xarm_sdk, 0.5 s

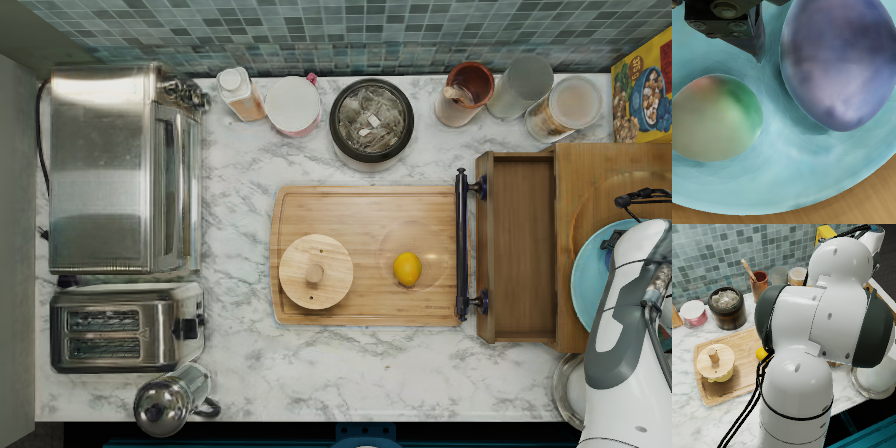R 476 -468 145, 1 0 -100, 53 85 1, 86. Camera 507 22 1051, 4 4 -100, -1 -100 -4
arm.set_servo_cartesian([475.6, -468.0, 144.7, 179.5, 0.3, 147.8])
arm.set_gripper_position(844)

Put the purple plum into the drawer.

arm.set_servo_cartesian([475.6, -470.0, 143.7, 179.8, -0.2, 147.8])
arm.set_gripper_position(317)
